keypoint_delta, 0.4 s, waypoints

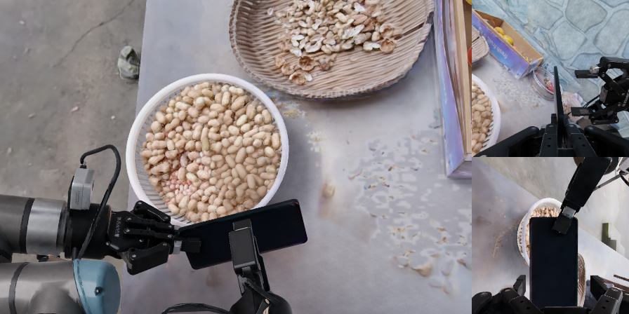R -84 744 65, -17 67 72, -15 -74 65, 88. L -168 760 75, 94 34 -8, 18 -67 -72, 9. Camera 1021, -13 96 25, 99 14 0

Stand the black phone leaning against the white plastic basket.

R526460475 L500500500498506507502494494
